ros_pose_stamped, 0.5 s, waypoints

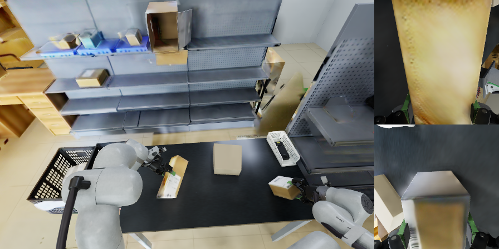R 341 -523 115, 54 27 -80, -71 -36 -60, 79. L 478 172 101, -24 -67 -70, -24 -66 71, 76. Camera -49 57 1103, 69 0 -72, -4 -100 -4
right_pose: {position: {x: 0.3406, y: -0.5232, z: 0.1151}, orientation: {x: -0.809, y: 0.495, z: -0.166, w: 0.270}}
right_gripper: {position: 0.0789}
left_pose: {position: {x: 0.4778, y: 0.1722, z: 0.1010}, orientation: {x: 0.909, y: -0.159, z: -0.064, w: 0.379}}
left_gripper: {position: 0.0764}

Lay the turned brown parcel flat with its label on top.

right_pose: {position: {x: 0.3373, y: -0.5565, z: 0.1011}, orientation: {x: -0.757, y: 0.405, z: -0.242, w: 0.452}}
right_gripper: {position: 0.0395}
left_pose: {position: {x: 0.4670, y: 0.1935, z: 0.0821}, orientation: {x: 0.862, y: -0.005, z: -0.007, w: 0.506}}
left_gripper: {position: 0.0356}
